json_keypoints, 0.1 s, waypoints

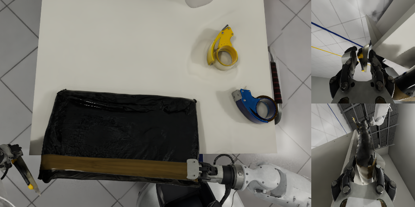R 267 53 93, 43 90 0, 28 -13 95, 45. L 496 537 26, -2 -1 -100, 21 -98 0, 32. Camera 381 164 864, 14 -13 -98, -35 -94 7
{"right": {"points": [215.8, -55.2, 93.0, 258.1, 57.4, 61.4, 276.5, 49.0, 123.6]}, "left": {"points": [497.6, 537.5, 145.5, 500.9, 511.7, 25.6, 490.1, 562.0, 25.5]}}

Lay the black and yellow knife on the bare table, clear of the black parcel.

{"right": {"points": [213.0, -55.0, 85.9, 261.7, 54.7, 76.1, 267.4, 52.1, 95.2]}, "left": {"points": [489.5, 549.0, 157.2, 489.0, 538.4, 37.3, 486.4, 558.2, 37.2]}}
